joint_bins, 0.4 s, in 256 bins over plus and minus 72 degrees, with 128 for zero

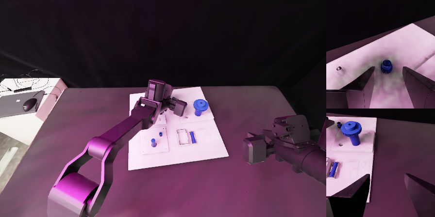R joints -9 73 50 -19 -14 -12, 370 -271 162, 76 12 -64, 16 -99 1, 44. L joints -22 142 110 0 6 4, 613 -22 56, 74 -42 -53, -49 -87 0, 35. Camera 185 7 548, 60 1 -80, -1 -100 -3

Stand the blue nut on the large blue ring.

128 128 128 128 128 128 132 128 136 138 126 128 128 108
